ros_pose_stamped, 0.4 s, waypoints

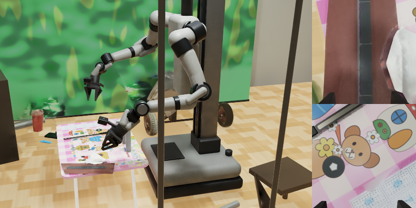R 516 -223 178, 22 45 -86, 89 -45 0, 42. L 501 275 116, 68 -15 -72, -22 -98 -1, 37. Base. Camera 623 1759 857, -22 -91 -34, -97 24 0
right_pose: {position: {x: 0.5157, y: -0.2233, z: 0.1777}, orientation: {x: -0.822, y: -0.506, z: -0.221, w: 0.138}}
right_gripper: {position: 0.0421}
left_pose: {position: {x: 0.5009, y: 0.2747, z: 0.1155}, orientation: {x: 0.921, y: -0.102, z: 0.374, w: 0.039}}
left_gripper: {position: 0.0370}
base: {forward: 0.0000, left: 0.0000, turn_left: 0.000}

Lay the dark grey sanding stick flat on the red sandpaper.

right_pose: {position: {x: 0.5157, y: -0.2233, z: 0.1777}, orientation: {x: -0.822, y: -0.507, z: -0.221, w: 0.138}}
right_gripper: {position: 0.0435}
left_pose: {position: {x: 0.4980, y: 0.2764, z: 0.1443}, orientation: {x: 0.919, y: -0.104, z: 0.378, w: 0.036}}
left_gripper: {position: 0.0377}
